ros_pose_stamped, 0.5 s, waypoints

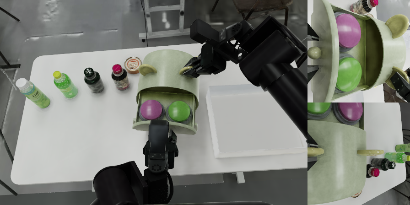R 567 -76 261, 7 64 -77, 99 -11 1, 14. L 373 12 209, 76 -8 -64, -10 -100 0, 39. Camera 150 -1 909, 43 5 -90, 0 -100 -6
right_pose: {position: {x: 0.5672, y: -0.0759, z: 0.2611}, orientation: {x: -0.699, y: -0.629, z: -0.256, w: 0.225}}
right_gripper: {position: 0.0135}
left_pose: {position: {x: 0.3733, y: 0.0123, z: 0.2087}, orientation: {x: 0.905, y: -0.045, z: 0.423, w: 0.021}}
left_gripper: {position: 0.0388}

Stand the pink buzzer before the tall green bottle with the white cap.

right_pose: {position: {x: 0.5675, y: -0.0759, z: 0.2611}, orientation: {x: -0.699, y: -0.629, z: -0.256, w: 0.225}}
right_gripper: {position: 0.0004}
left_pose: {position: {x: 0.3608, y: 0.0155, z: 0.2379}, orientation: {x: 0.913, y: -0.077, z: 0.400, w: 0.030}}
left_gripper: {position: 0.0497}
